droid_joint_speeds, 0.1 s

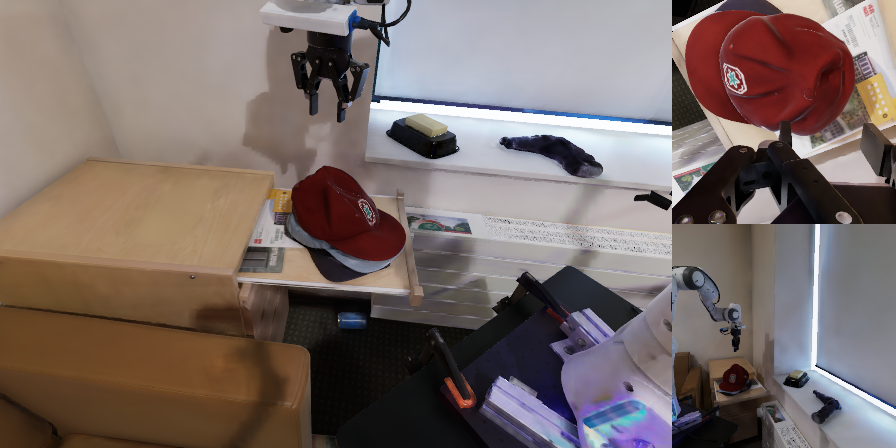R joints -9 11 18 -118 -4 128 71, 571 84 262, -1 0 -100, 88 47 -1, 56. Camera 65 408 489, 63 -45 -63, -54 -84 6

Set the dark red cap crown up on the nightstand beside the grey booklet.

[0.02, 0.13, -0.01, -0.02, -0.06, 0.15, 0.04, 0.38]
